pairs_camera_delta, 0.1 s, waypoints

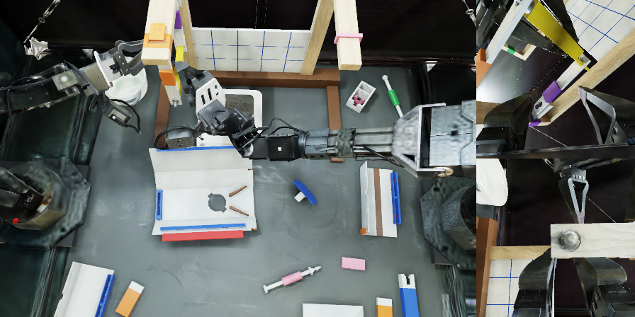R -114 -179 738, -66 -69 30, -4 -37 -93, 17. L -155 -214 691, 89 -41 18, -34 -34 88, 59. Camera 836, 0 -36 -93

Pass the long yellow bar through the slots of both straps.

R: position x=+0 y=-2 z=+1 rotation rx=+0.2 ry=-0.1 rz=+0.6 grip=-15 | L: position x=+0 y=-1 z=+0 rotation rx=+0.2 ry=-0.1 rz=+0.0 grip=+1
